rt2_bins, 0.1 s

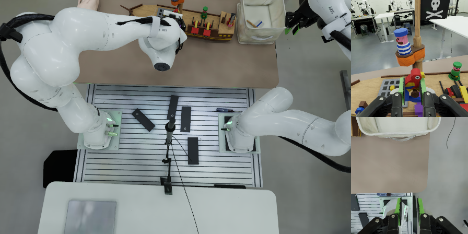R 349 -520 282, 0 1 -100, 0 -100 -1, 29. L 500 -11 180, 97 -14 -18, -15 -99 -8, 27. Camera -240 -26 1003, 25 0 -97, 3 -100 1

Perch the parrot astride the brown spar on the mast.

0 128 128 128 128 128 128 172 128 128 128 128 128 128 237
